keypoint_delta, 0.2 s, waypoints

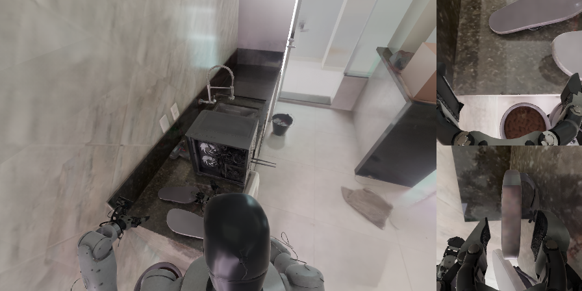R -189 1032 588, -85 19 49, 23 97 2, 51. L -442 902 424, 26 55 79, 93 5 -35, 121. Camera 1103, -3 71 70, 100 4 0

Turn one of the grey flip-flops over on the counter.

R500499500509543502490462499
